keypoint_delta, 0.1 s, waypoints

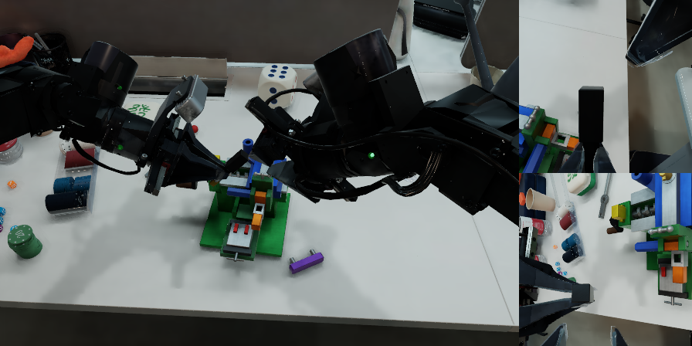R 7 348 341, -57 65 51, 69 71 -13, 31. L -55 390 366, 89 44 -7, 1 -18 -98, 10. Camera 616, 0 73 68, 100 0 0

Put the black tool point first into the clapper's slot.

R499497503497493505502500504 L500500500500501509500498490
